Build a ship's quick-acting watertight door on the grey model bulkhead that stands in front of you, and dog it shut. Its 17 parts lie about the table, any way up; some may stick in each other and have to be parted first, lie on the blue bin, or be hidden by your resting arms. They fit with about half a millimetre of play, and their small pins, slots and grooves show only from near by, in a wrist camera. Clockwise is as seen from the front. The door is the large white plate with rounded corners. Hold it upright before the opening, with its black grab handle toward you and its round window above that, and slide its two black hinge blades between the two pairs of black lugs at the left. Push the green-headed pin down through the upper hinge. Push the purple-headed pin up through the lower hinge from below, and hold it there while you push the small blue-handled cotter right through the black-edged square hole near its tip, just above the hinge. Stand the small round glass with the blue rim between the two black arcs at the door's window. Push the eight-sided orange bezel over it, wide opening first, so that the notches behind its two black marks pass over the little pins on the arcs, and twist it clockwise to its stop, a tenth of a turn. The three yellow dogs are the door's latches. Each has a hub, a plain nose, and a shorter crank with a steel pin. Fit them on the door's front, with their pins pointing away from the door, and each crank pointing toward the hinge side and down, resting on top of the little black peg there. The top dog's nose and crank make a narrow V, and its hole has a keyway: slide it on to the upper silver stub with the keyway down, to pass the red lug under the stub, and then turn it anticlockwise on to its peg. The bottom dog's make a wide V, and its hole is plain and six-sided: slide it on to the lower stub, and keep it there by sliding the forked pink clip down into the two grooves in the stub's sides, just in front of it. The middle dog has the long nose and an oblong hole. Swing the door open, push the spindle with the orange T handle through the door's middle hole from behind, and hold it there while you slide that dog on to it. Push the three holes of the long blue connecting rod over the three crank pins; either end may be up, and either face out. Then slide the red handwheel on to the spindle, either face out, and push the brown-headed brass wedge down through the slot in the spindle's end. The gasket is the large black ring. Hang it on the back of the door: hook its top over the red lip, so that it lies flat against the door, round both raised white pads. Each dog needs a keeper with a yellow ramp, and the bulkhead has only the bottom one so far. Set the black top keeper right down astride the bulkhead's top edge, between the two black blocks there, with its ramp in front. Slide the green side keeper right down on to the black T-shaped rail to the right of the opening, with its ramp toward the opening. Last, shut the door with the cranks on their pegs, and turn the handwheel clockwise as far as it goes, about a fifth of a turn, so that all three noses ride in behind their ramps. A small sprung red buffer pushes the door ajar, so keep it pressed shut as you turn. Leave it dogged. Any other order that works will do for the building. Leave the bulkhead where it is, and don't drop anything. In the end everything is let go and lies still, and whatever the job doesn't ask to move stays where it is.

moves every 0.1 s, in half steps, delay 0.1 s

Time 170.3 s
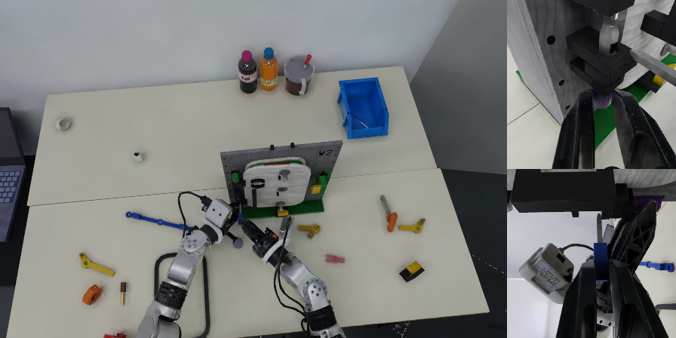C564 R486722328429501570501600500009e539730255 L487734341558538572579499438013e448714263

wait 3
R500500500
Re502500500 Le500502498
R498498500498502500492
R499498506
R503500514
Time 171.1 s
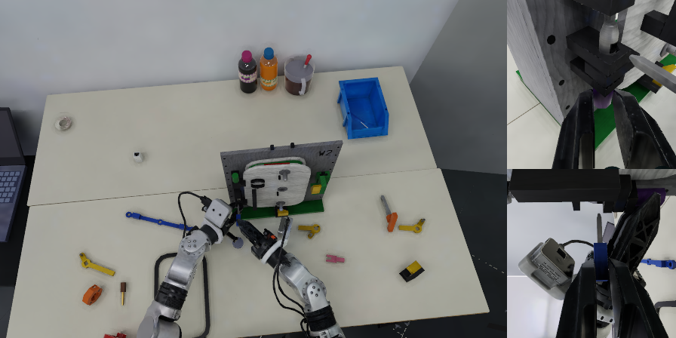C564 R485722327428501569501600500009e539730255 L487734341557538573579499438013e448714263

R501502514
R503506510
R503504506
R504500504
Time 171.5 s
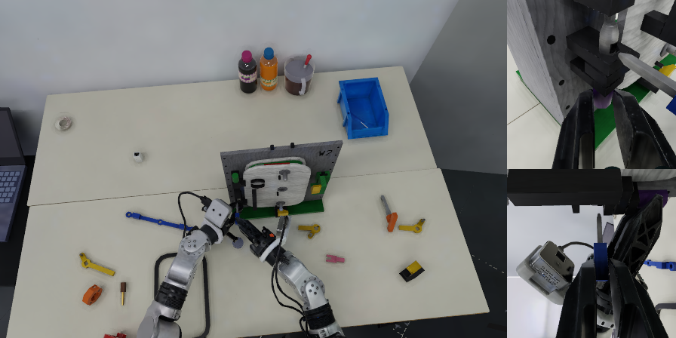C564 R484722328428501569501600499009e539730256 L487734341557538573579499438013e448714263

R504500504
R504500504
R502500504
hold
hold
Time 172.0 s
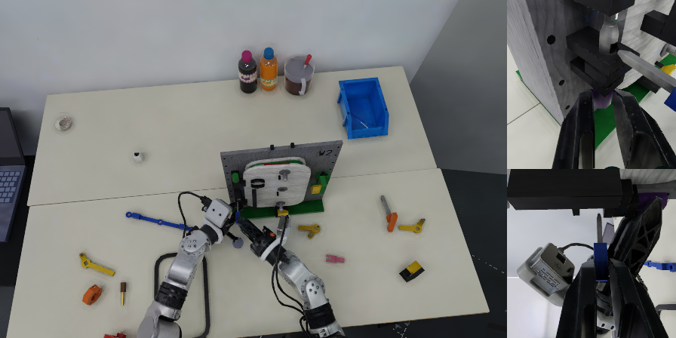C564 R485722328428501569501600499009e539730256 L487734341557538572579499438013e448714263

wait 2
R505502494
R507502491500498500492
R506500497
R501498506
R499498510
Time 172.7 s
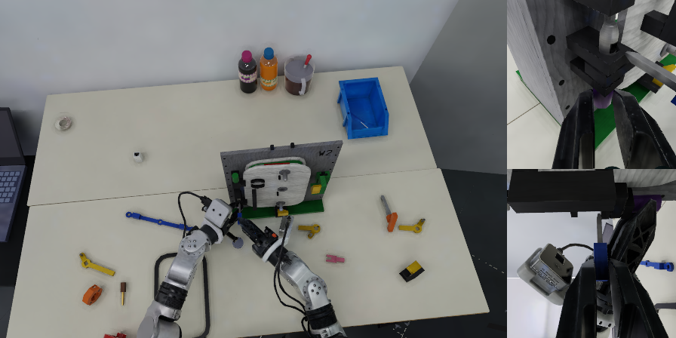C564 R486722328428502569501600499009e540730256 L487734341557538572579499438013e448714263

R499500506
hold
hold
hold
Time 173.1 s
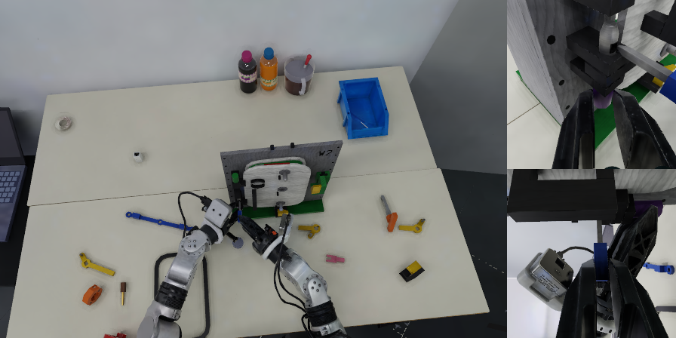C564 R485722329428501569501600499009e539729257 L487734341557538572579499438013e448714263

hold
R496498498
R494498497
R494498497
R496500498
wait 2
R498500504
R497500512
R499500512
R499502506
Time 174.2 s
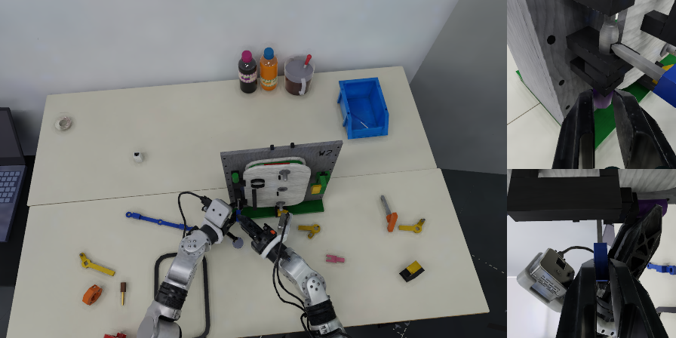C564 R485722330428501569501600499009e539729257 L487734341557538572579499438013e448714263

Re492500497
hold
hold
hold
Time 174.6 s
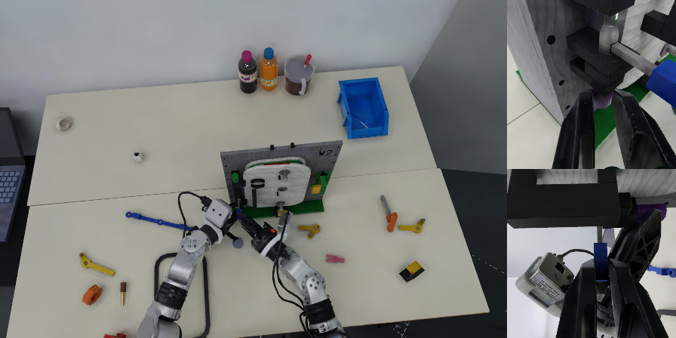C564 R485722331428501569501600499009e538729258 L487734341557538572579499438013e448714263

hold
R500500504
R501500508
R501498506
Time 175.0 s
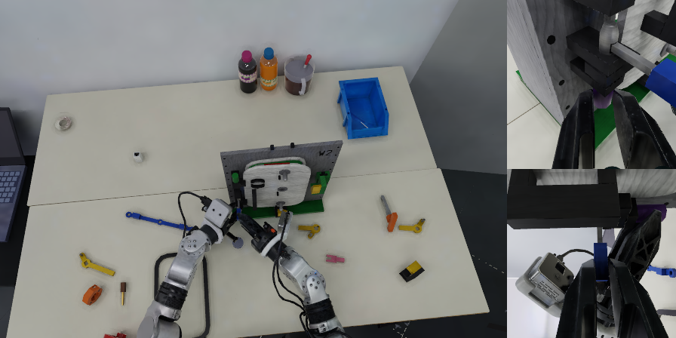C564 R485722331428501569501600499009e538729258 L487734341557538572579499438013e448714263

R502500504
R500500502
hold
hold
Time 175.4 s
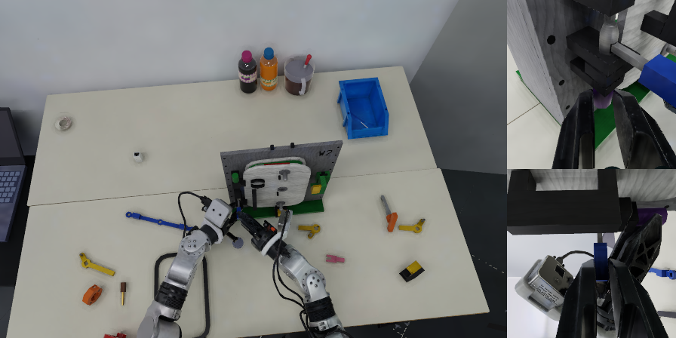C564 R485722332428501569501600499009e538729259 L487734341557538572579499438013e448714263

hold
R501498506
R501500512
R501500516
R501500516
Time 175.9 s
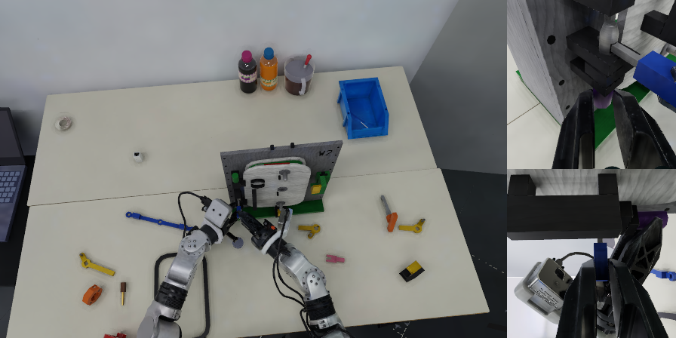C564 R485722332427501569501600499009e538728260 L487734341557538573579499439013e448714263

R501500514
R501498510
R503498508 L502500496
R503498508 L502500496
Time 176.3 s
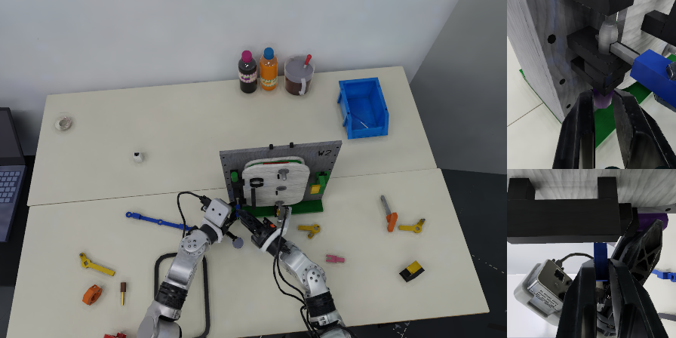C564 R485722333426501568501600500009e538728261 L487734342556538574580500440013e448714263

R503498508 L502500496
R503498508 L502500496
R503498508
R503498508
R503498508
R503498508
R503498508
R503498508
R503498508
R502498502500504502492
R498500498500506502492
R498498498500506502492e493504491 Le500502498
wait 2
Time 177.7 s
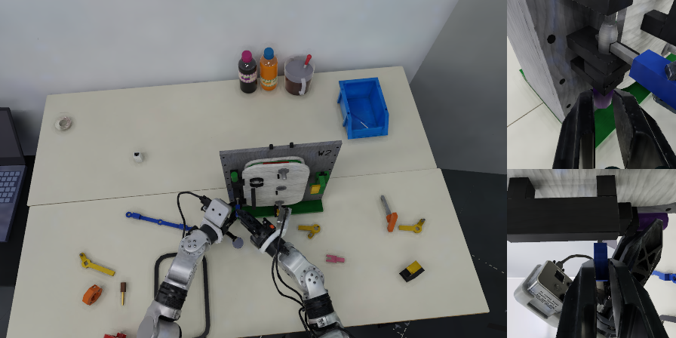C564 R484722333428500569500600499009e538728260 L487734342556538573579500439013e448714263

hold
R506498505
R507498509500504500492
R505498508
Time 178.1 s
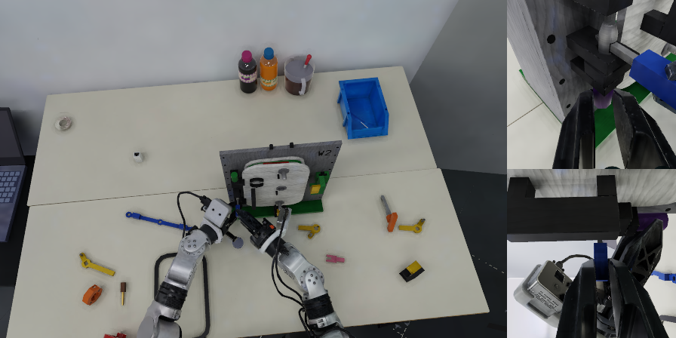C564 R484722333428500569500600499009e538728260 L487734342556538573579500439013e448714263

R505500507
R503500506
R503498506
R503498506
R503498506
R503498506
R503498506
R503500506
R503500506
R503498506
R503498506
R503498506
R502500500
Re502502498 Le500504498
R500500498
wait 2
R502498502501502506492
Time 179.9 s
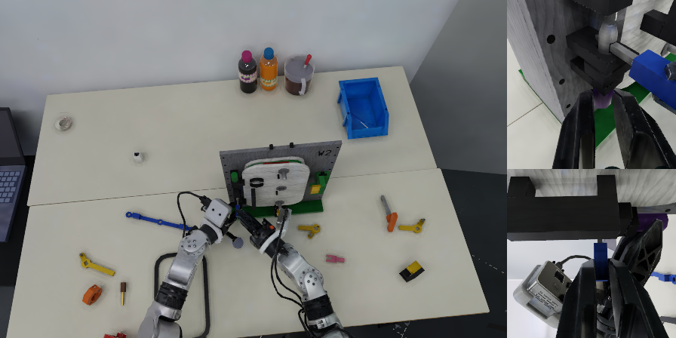C564 R484722333429500570500600499009e538728260 L487734342556538573579500439013e448714263

R504498502501502506492e500500498 Le500502498
R505498507501504510492
R503498506500502502492
R505498507501502494492
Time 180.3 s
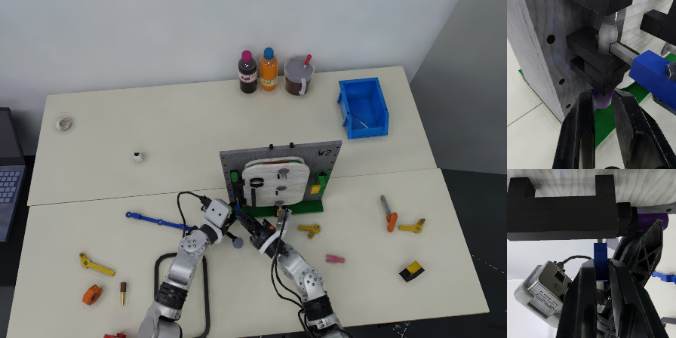C564 R484722333429498570498600500009e538728259 L487734342556538573579500439013e448714263

R506498505499502488492
R506498505499502486492
R506498505501502494492
R504498504e500500502 Le498502498
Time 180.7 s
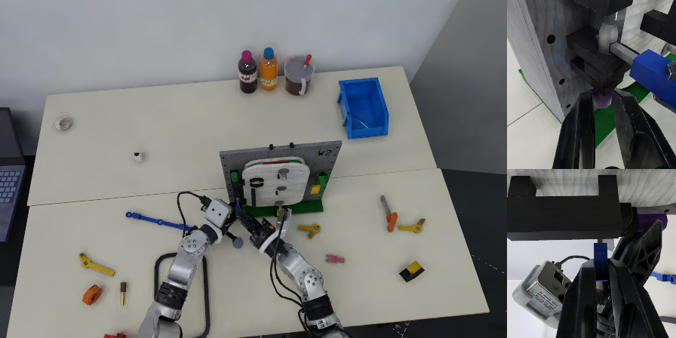C564 R484722333429502570502600499009e538728260 L487734342556538573579500439013e448714263

R504500504
R505500507501502506492
R504500504501502508492e500500500 Le500502498
R504500504501502512492
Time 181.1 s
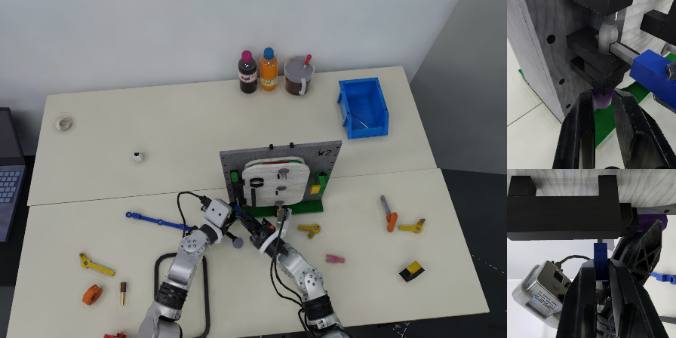C564 R484722333429501570500600500009e538728260 L487734342556538573579500439013e448714263

R504498504499502510492
R504498504499502508492
R504498504498502502492
R504498504498504496492
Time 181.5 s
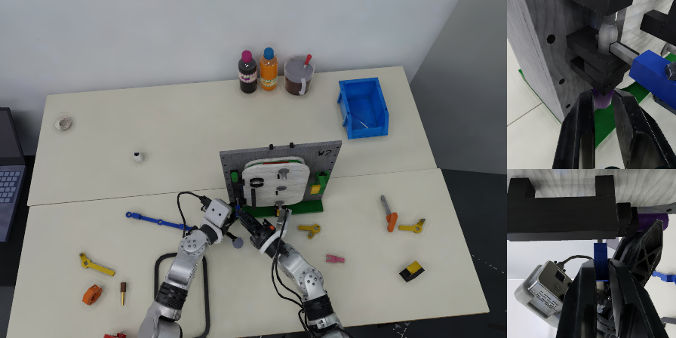C564 R484722333429498570498600500009e538728259 L487734342556538573579500439013e448714263

R504498504
R504498504
R504498504
R504500504
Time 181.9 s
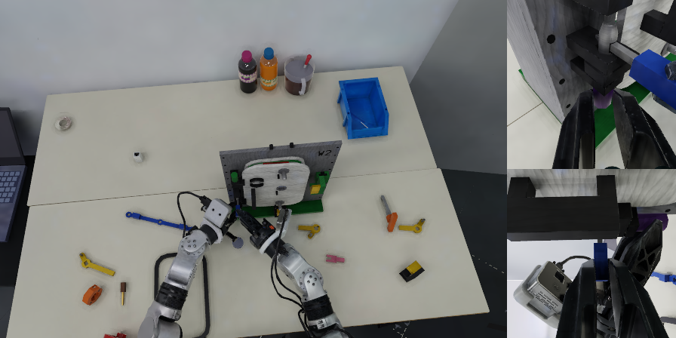C564 R484722333429500570500600499009e538728259 L487734342556538573579500439013e448714263

R504498504
R504498504
R504498504
R504500504
R504498504
R504498504
R504498504
R504498504
R504500504
R502500500
Re502500500 Le500502498
R500498498
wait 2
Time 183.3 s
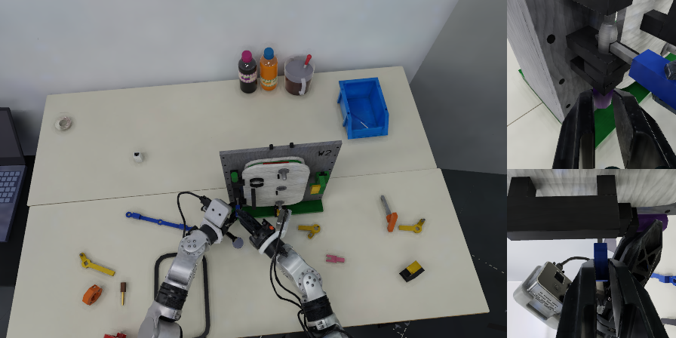C564 R484722333430500571500600499009e538728259 L487734342556538573579500439013e448714263

R504498502502500496492
R508498505501502490492
R506498505501502490492
R506500505503502492492
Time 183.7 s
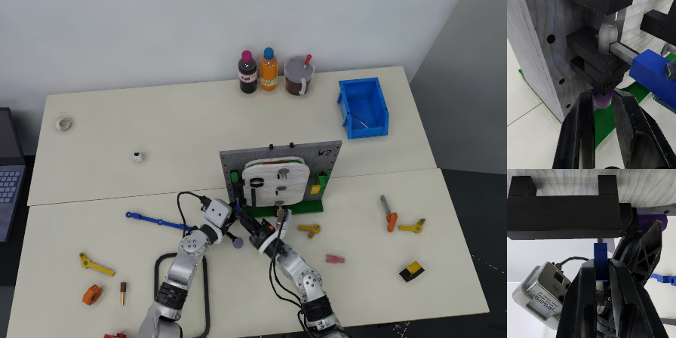C564 R484722333430503572503600499009e538728259 L487734342556538573579500439013e448714263

R506498505e500500502 Le500502498
R504500504501500506492
R504500504501502514492
R504500504501502512492e502500500 Le500502498
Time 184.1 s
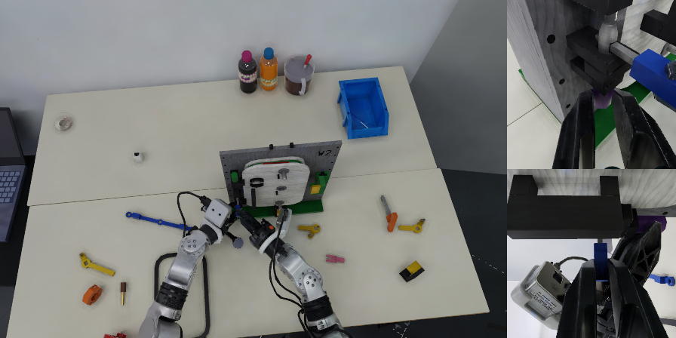C564 R485722333430501571501600500009e538728259 L487734342556538573579499439013e448714263

R504500504499502512492
R500498504499500514493
R504496504499502506492
R504496504500502498492
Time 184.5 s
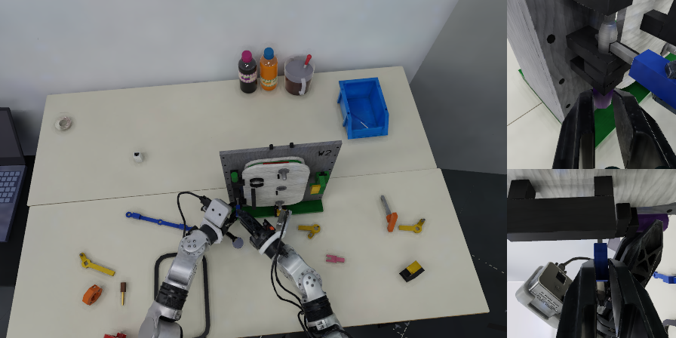C564 R485722333430497571496600500009e538728259 L487734342556538573579499439013e448714263

R504496504501502488492
R506496505502502482492
R504498504501502490492
R504496504e498500502 Le500500498
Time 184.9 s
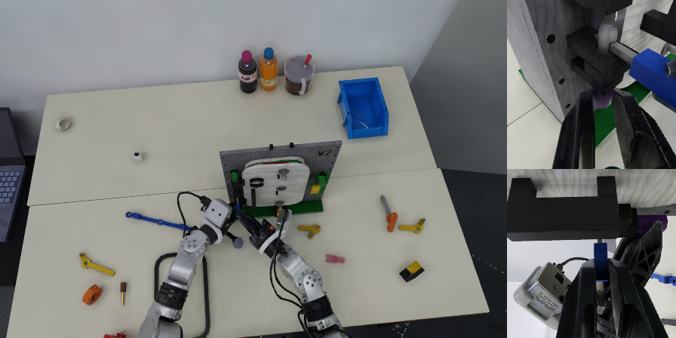C564 R485722333430501572501600499009e538728259 L487734342556538573579500439013e448714263

R504498504501500506492
R504498504
R504498504
R504498504
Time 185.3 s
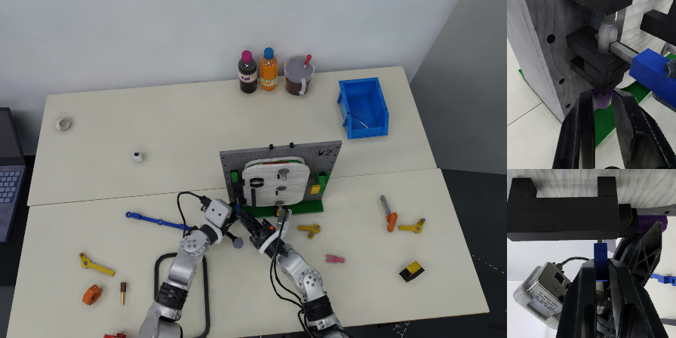C564 R485722333430501571500600500009e538728259 L487734342556538573579500439013e448714263

R504498504
R504498504
R504498504
R504498504
R504498504
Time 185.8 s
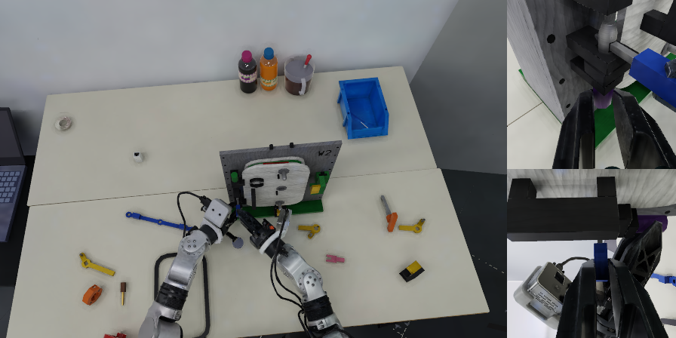C564 R485722333430500571500600500009e538728259 L487734342556538573579500439013e448714263

R504498504
R504498502
R504498502
R504498502
R504498502
R500498500500504500492
Re500502496 Le500502498
R498498498
R498498496
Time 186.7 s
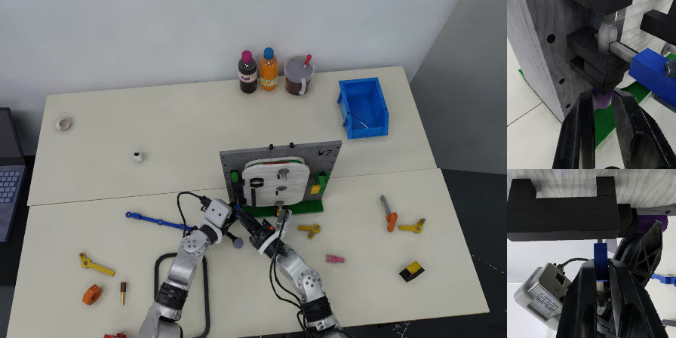C564 R484722333431500572499600500009e537728259 L487734342556538573579499439013e448714263

hold
R504500500500504498492
R508502505500504496492
R506502505e504500502 Le500500500
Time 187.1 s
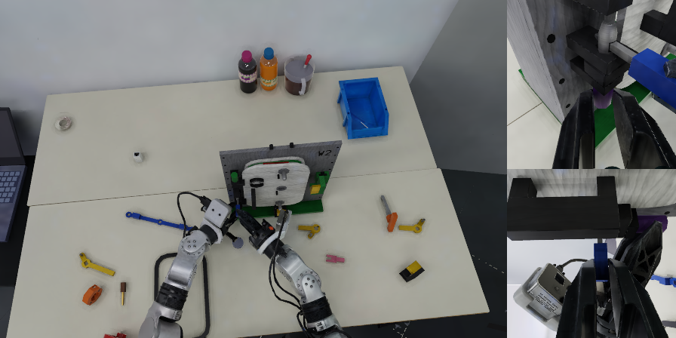C564 R484722333431500573500600499009e537728259 L487734342556538573579499439013e448715263

R504500504501502506492
R502500504501502506492e504500500 Le500500500
R502500504501502516492
R502498504499502512492
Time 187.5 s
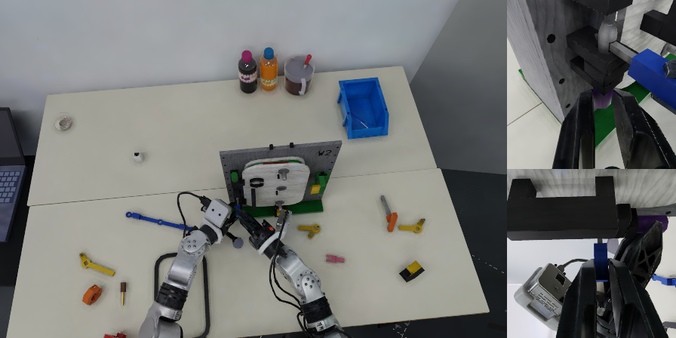C564 R484722333431497573496600500009e538729259 L487734342556538573579499439013e448715263

R502496504499502506492
R504496504499502492492
R506496505500504482492
R506496503500504478492
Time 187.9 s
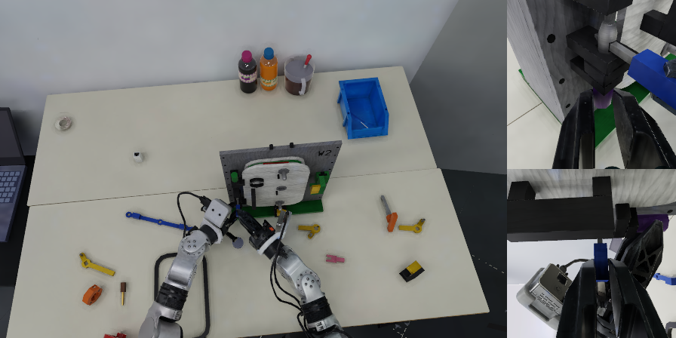C564 R485722333431497573496600499009e538729259 L487734342556538573579499439013e448715263

R506496503502502480492
R506498503503502492492
R506500503e498500500 Le500502500
R504500502501502506492e494500495
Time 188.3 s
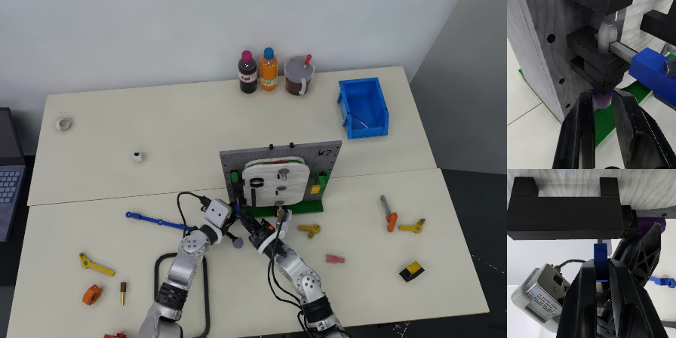C564 R485722333432503573504600499009e538728259 L487734342556538573579499439013e448715263

R504500504501502508492
R506500505501502506493e502500500 Le500500500
R504498502499502506493
R502498502
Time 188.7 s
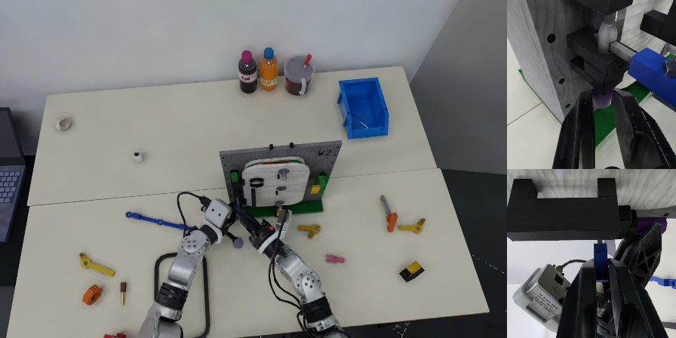C564 R485722333432500573500600500009e538728259 L487734342556538573579499439013e448715263

R504498502
R504498502
R504498502
R504498502
R504498502
R504498502
R504498502
R504498502
R504498502
R504498502
R504500502
R504498502
R504498502e508500503 Le500502500
R502500500502504500492
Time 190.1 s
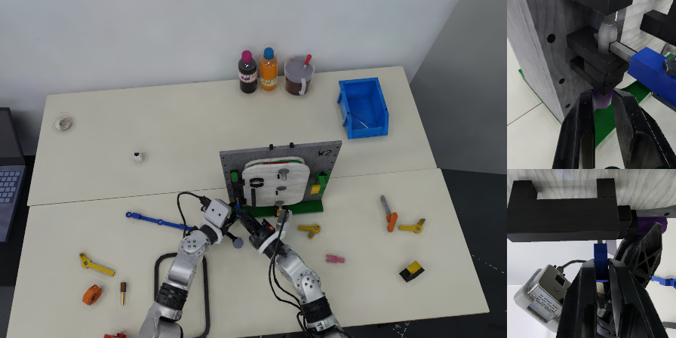C564 R485722333432500573499600499009e538728259 L487734342556538573579499439013e448715263

Re504502498 Le500502500
R498500496500504500492
hold
hold
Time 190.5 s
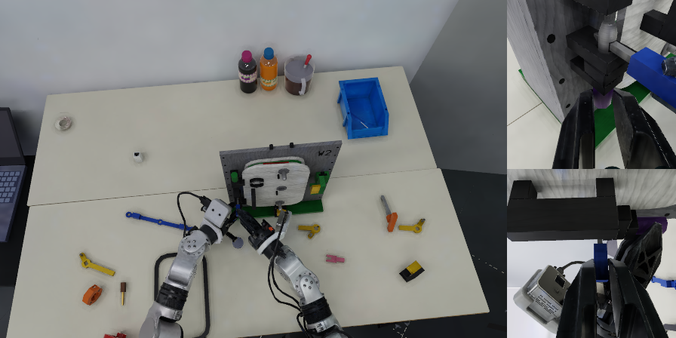C564 R485722333433500574499600499009e538729259 L487734342556538573579499439013e448715263

Re502502498 Le500500500
R502498500501502508492
R502498502501502508492e502500500 Le500500500
R501498506500502518492
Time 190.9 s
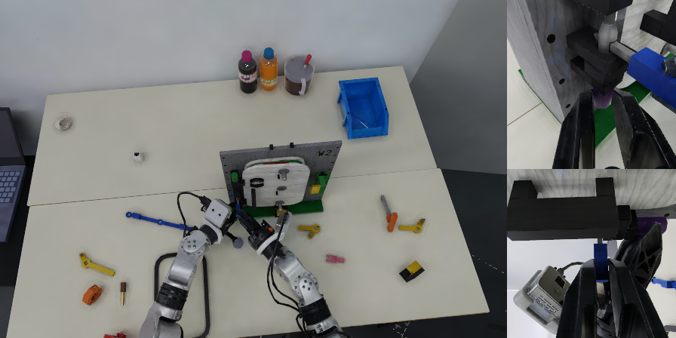C564 R485722333434498575497600499009e538729258 L487734342557538573579499439013e448715263

R502496504501500506492
R504494504501502492492
R506496505500502478492
R506496505500502472492
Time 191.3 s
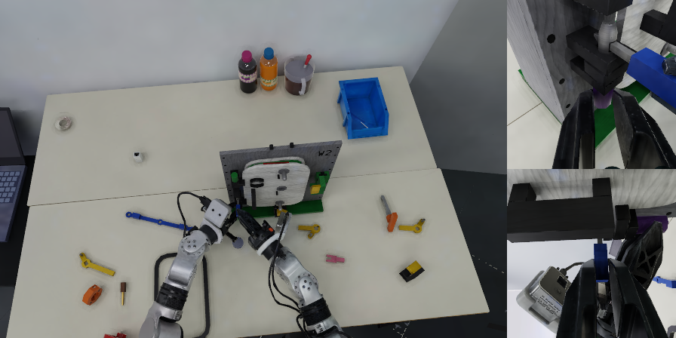C564 R485722333434500575498600499009e538729258 L487734342557538573579499439013e448715263

R506498505502500482492
R506500505503502492492
R506500505e496500498 Le500500500
R504500504503502510492e490502495
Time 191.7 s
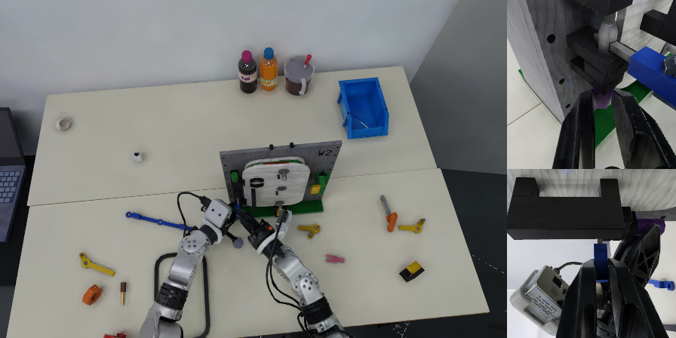C564 R485722333434504575505600499009e539728259 L487734342557538573579499439013e448715263

R506502505501502512492e498500498 Le500500500
R502502504500502520492
R502500504499502514492e502500500 Le500500500
R502498504499502514492
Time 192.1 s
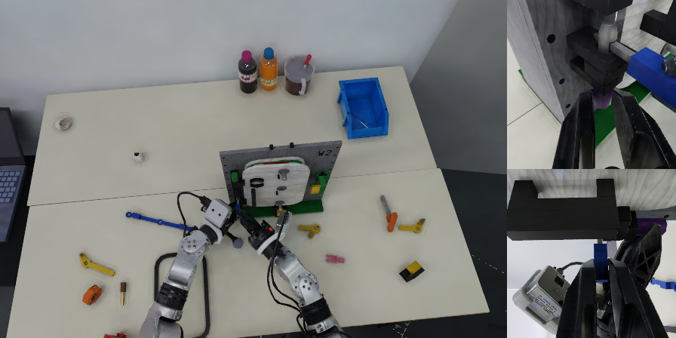C564 R485722333434498575497600500009e538729258 L487734342557538573579499439013e448715263

R500500504499500508492e500500502 Le500500500
R500498504499500512492
R502498504500502498492
R504498504499502486492
